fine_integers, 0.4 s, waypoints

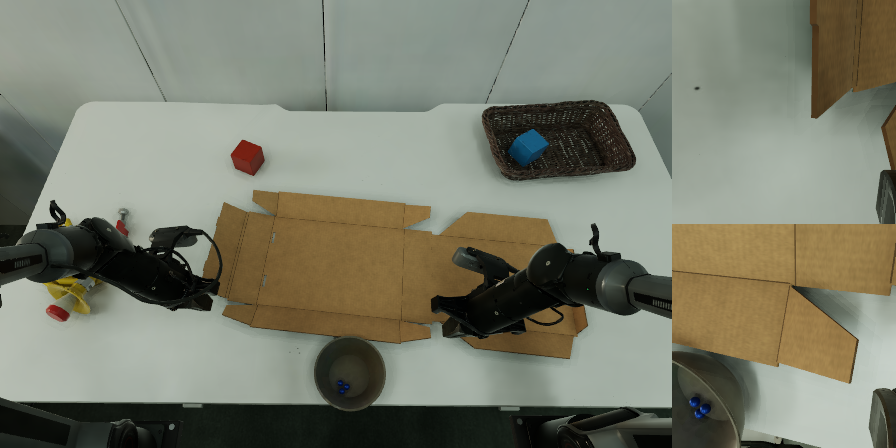R 171 -175 75, -6 41 -91, -12 -91 -40, 0. L 223 239 75, -5 -40 -92, -12 -91 40, 0. Camera -1 17 750, 49 -1 -87, -2 -100 0
17080,-17547,7509,-27145,1474,1220,0,22263,23875,7525,27226,-1756,-294,0

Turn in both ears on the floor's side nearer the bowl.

16958,-17322,5080,-27145,1394,1414,0,22216,23658,5057,27212,-1830,-332,0
